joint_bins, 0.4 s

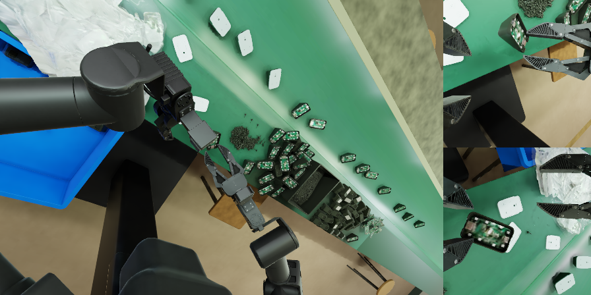R joints 4 -52 34 -148 -34 57 3, 263 -31 92, 31 62 -73, 89 -45 -1, 42. L joints -30 59 -50 -121 9 25 -78, 260 118 118, -38 -53 -76, -90 40 17, 56. Camera 350 312 714, -9 -50 -86, 60 -72 35

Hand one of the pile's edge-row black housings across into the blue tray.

101 133 151 143 142 118 154 0 106 104 120 155 122 123 103 136
